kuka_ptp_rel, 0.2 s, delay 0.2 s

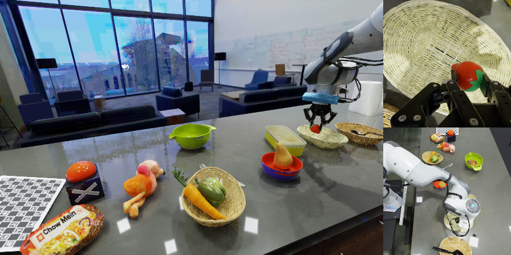R joints -5 26 -21 -103 15 126 36, 593 -256 73, 0 4 -100, 94 34 1, 36. Camera 2 608 421, 88 -31 -35, -35 -93 -5

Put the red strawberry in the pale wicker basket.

PTP_REL {A1 -0.07, A2 1.15, A3 0.24, A4 -0.34, A5 0.29, A6 1.35, A7 -0.34}
GRIP(0.0)
